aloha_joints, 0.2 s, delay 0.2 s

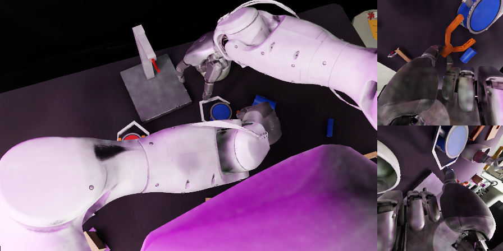R joints 80 -20 -6 53 -94 25 13, 526 -46 67, -34 13 -93, -87 -41 26, 76, tips -52 -57 196, -50 -149 200, -24 -81 96, -2 -80 89, 17 -88 80. L joints 94 -8 -32 95 -116 11 -17, 357 -125 64, 25 9 -96, 47 -88 4, 18, tips -40 82 185, -40 115 191, -24 86 93, -4 87 86, 15 92 76. Camera 187 88 795, 31 -10 -94, -31 -95 0
[1.632, -0.142, -0.560, 1.654, -2.023, 0.193, -0.290, 0.19, -0.040, 0.082, 0.185, -0.040, 0.115, 0.191, -0.024, 0.086, 0.093, -0.004, 0.087, 0.086, 0.015, 0.092, 0.076, 1.400, -0.349, -0.106, 0.920, -1.642, 0.443, 0.233, 0.81, -0.052, -0.057, 0.196, -0.050, -0.149, 0.200, -0.024, -0.081, 0.096, -0.002, -0.080, 0.089, 0.017, -0.088, 0.080]

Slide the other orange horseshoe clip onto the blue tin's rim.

[1.634, -0.149, -0.565, 1.645, -2.027, 0.182, -0.277, 0.01, -0.040, 0.082, 0.185, -0.040, 0.115, 0.191, -0.024, 0.086, 0.093, -0.004, 0.087, 0.086, 0.015, 0.092, 0.076, 1.375, -0.370, -0.116, 0.934, -1.652, 0.412, 0.235, 0.83, -0.052, -0.057, 0.196, -0.050, -0.148, 0.200, -0.024, -0.081, 0.096, -0.002, -0.080, 0.089, 0.017, -0.088, 0.080]
